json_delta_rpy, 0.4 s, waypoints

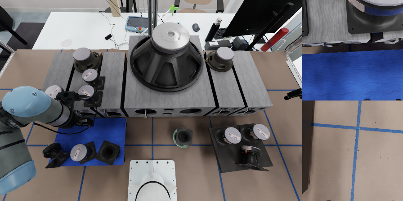R 443 -808 186, 0 -3 -100, 7 -100 3, 88. L 284 344 226, 0 8 -100, 0 -100 -8, 87. Camera 165 11 811, 39 -1 -92, -1 -100 1

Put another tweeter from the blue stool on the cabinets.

{"left": {"position": {"x": -120.6, "y": 12.2, "z": -31.4}, "rotation": {"roll": -4.3, "pitch": 0.2, "yaw": -6.6}}}
